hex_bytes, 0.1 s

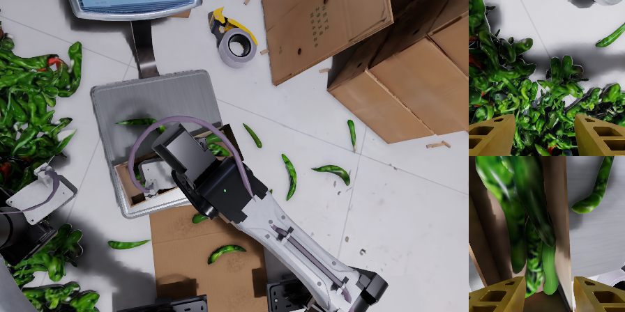R 53 626 65, -13 95 29, -28 -31 91, 33. L -215 585 -56, -1 100 -1, 73 0 -68, 44. Camera 851, 25 96 11, 97 -25 0

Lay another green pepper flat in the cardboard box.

7497B07F28387F882D9AE800800800800800800896
